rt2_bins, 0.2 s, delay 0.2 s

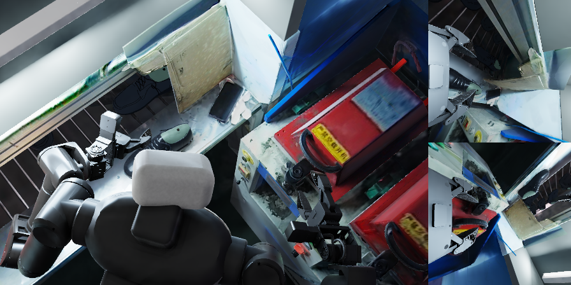R 303 -310 308, 78 41 -47, 57 -17 80, 76. L 373 237 242, 80 -10 -59, -14 -99 -1, 92. Camera -113 -152 1530, 35 10 -93, 26 -96 0

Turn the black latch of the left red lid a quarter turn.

0 132 128 120 128 128 128 72 128 128 128 128 128 128 0
